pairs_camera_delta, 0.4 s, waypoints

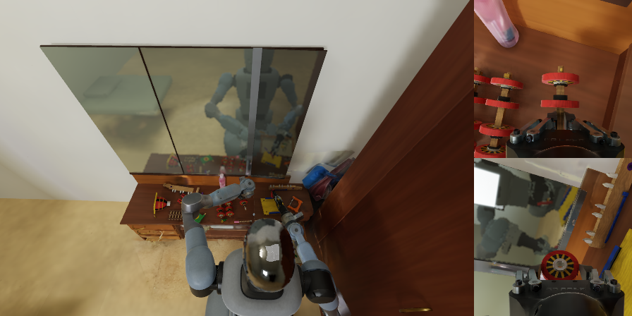R 252 248 1294, -27 -57 78, 28 73 63, 59. L 42 304 1411, -7 45 89, 97 -19 17, 12. Camera 1340, 0 -66 -75

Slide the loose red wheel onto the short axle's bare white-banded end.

R: position x=-97 y=-2 z=+38 rotation rx=+0.0 ry=-0.1 rz=+0.0 grip=-41 | L: position x=-9 y=-46 z=-17 rotation rx=+2.4 ry=-3.6 rz=-26.4 grip=-12
